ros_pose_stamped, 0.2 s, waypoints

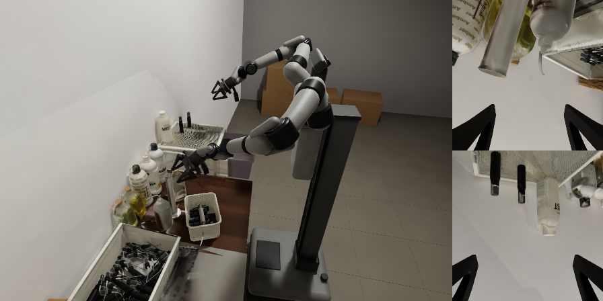R 462 -305 386, 78 22 -58, -26 97 1, 89. L 519 256 268, 73 31 -61, -54 80 -25, 64. Camera 194 1086 982, 12 -82 -56, -99 -14 0
right_pose: {position: {x: 0.4624, y: -0.3052, z: 0.3856}, orientation: {x: -0.113, y: 0.883, z: 0.064, w: 0.451}}
right_gripper: {position: 0.0886}
left_pose: {position: {x: 0.5195, y: 0.2563, z: 0.2681}, orientation: {x: -0.316, y: 0.839, z: 0.015, w: 0.443}}
left_gripper: {position: 0.0644}

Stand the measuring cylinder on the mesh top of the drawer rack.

right_pose: {position: {x: 0.4625, y: -0.3052, z: 0.3857}, orientation: {x: -0.113, y: 0.883, z: 0.064, w: 0.451}}
right_gripper: {position: 0.0897}
left_pose: {position: {x: 0.5200, y: 0.2379, z: 0.2637}, orientation: {x: -0.147, y: 0.871, z: 0.006, w: 0.469}}
left_gripper: {position: 0.0653}
